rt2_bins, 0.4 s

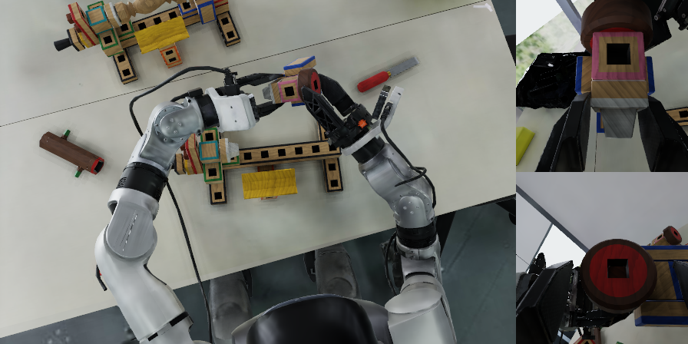R 352 -101 229, 86 47 18, 44 -51 -74, 70. L 369 -53 202, 15 -97 -18, -87 -5 -49, 31. Camera 146 32 834, 16 -4 -99, -22 -98 0

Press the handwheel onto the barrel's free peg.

0 102 117 121 109 113 126 36 122 131 155 148 140 136 255
